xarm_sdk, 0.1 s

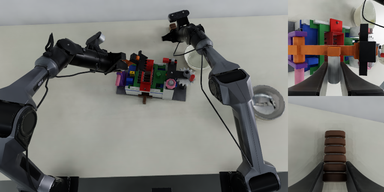R 632 -139 21, 63 16 -76, 25 -97 0, 28. L 385 82 161, 20 -66 -73, -11 -75 65, 15. Camera -17 -1 830, 40 1 -92, -2 -100 -2
right.set_servo_cartesian([631.9, -138.7, 20.8, -179.8, -40.5, 14.1])
right.set_gripper_position(238)
left.set_servo_cartesian([385.4, 81.6, 161.3, 138.2, -12.9, 3.1])
left.set_gripper_position(124)

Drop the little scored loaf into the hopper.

right.set_servo_cartesian([631.8, -138.7, 37.6, -179.8, -40.7, 14.1])
right.set_gripper_position(198)
left.set_servo_cartesian([385.2, 81.6, 161.2, 138.2, -12.9, 3.1])
left.set_gripper_position(0)
